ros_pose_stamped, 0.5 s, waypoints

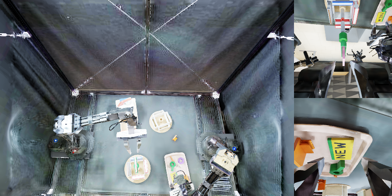R -231 -208 45, 54 17 -82, -30 95 0, 61. L -88 61 354, -69 -11 -72, 14 -99 2, 28. Camera -224 9 1256, 44 -1 -90, 1 -100 2
right_pose: {position: {x: -0.2312, y: -0.2076, z: 0.0451}, orientation: {x: -0.146, y: 0.944, z: 0.046, w: 0.293}}
right_gripper: {position: 0.0610}
left_pose: {position: {x: -0.0875, y: 0.0613, z: 0.3538}, orientation: {x: 0.924, y: 0.061, z: -0.375, w: 0.034}}
left_gripper: {position: 0.0284}

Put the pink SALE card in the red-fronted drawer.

right_pose: {position: {x: -0.2312, y: -0.2076, z: 0.0450}, orientation: {x: -0.146, y: 0.944, z: 0.046, w: 0.293}}
left_pose: {position: {x: -0.1217, y: 0.0524, z: 0.3266}, orientation: {x: 0.918, y: 0.057, z: -0.392, w: 0.030}}
